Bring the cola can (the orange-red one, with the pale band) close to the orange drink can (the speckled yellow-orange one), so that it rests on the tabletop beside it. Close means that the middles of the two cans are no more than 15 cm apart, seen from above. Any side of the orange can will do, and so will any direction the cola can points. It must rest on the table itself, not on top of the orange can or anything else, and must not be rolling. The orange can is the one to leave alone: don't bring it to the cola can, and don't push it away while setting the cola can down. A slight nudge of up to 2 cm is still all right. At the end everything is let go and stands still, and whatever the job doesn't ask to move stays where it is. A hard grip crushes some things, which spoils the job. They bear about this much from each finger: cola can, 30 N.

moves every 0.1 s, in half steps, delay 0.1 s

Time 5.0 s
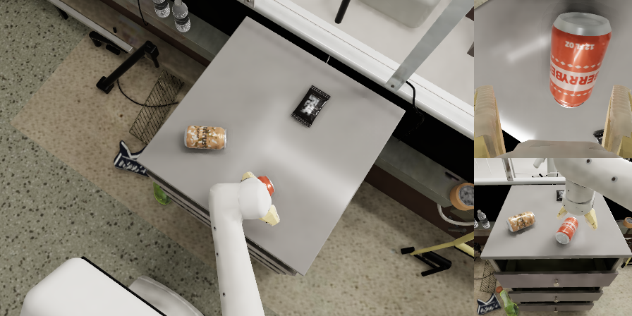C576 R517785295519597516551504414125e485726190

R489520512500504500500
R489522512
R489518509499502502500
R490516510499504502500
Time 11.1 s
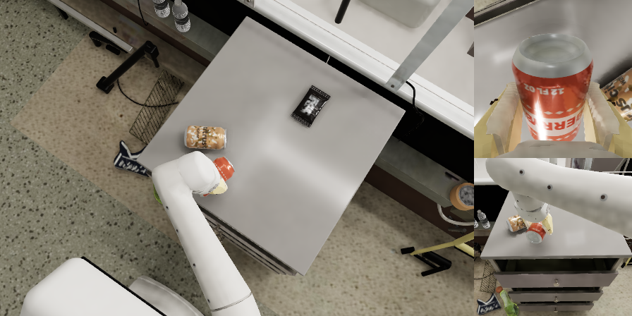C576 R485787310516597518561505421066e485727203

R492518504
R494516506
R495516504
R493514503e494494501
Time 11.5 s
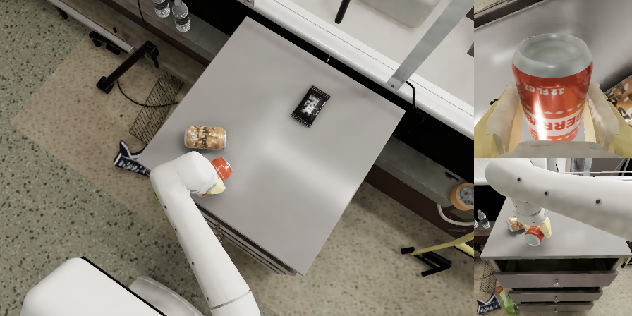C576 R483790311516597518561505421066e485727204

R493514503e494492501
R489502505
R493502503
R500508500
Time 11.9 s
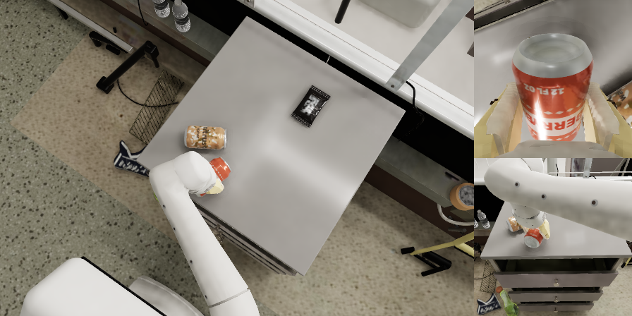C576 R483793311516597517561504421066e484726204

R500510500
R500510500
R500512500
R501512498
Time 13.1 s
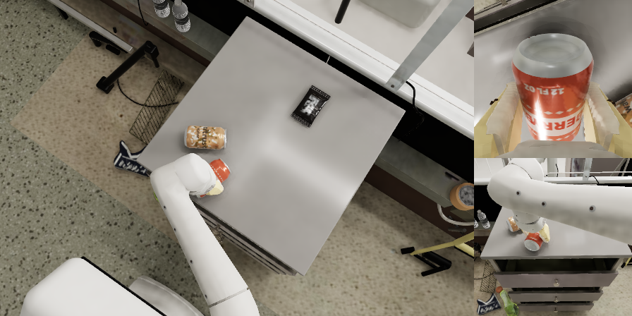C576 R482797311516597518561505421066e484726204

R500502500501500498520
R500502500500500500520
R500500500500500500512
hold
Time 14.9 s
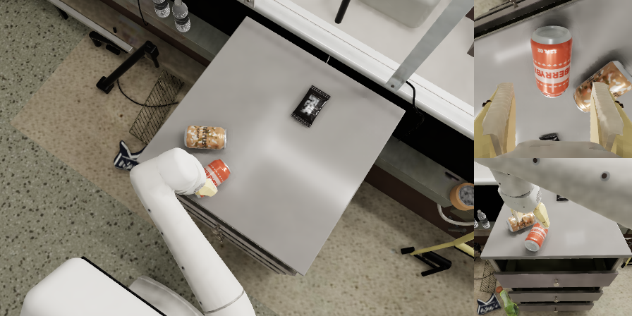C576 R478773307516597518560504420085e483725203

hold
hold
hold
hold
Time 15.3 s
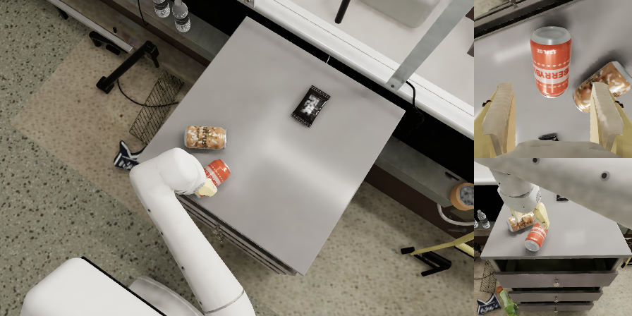C576 R478772307516597518561504421085e483725203

hold
hold
hold
hold
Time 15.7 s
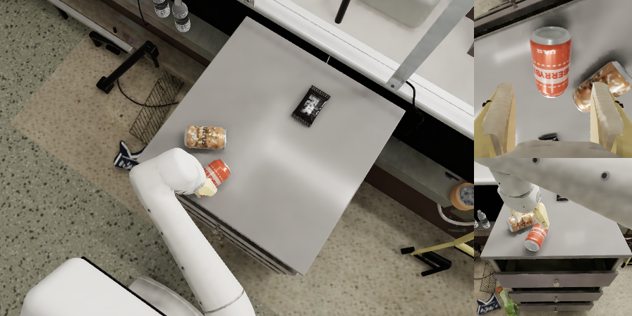C576 R478772307516597518561504421085e483725203

done
